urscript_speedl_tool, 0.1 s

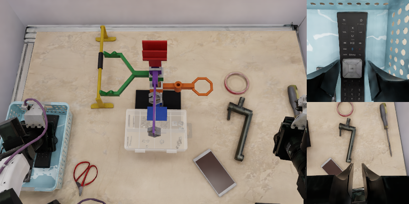R 325 724 213, 11 66 74, 99 0 -14, 17. L -387 953 279, 3 78 63, 100 0 -4, 52. Camera 983, -2 92 40, 100 2 0

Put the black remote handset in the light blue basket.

speedl(in_tool([0.000, 0.000, 0.000, 0.00, 0.00, 0.00]), a=5) # right
rq_move(206) # right
speedl(in_tool([-0.008, 0.000, 0.002, -0.01, -0.02, -0.01]), a=5) # left
rq_move(223) # left
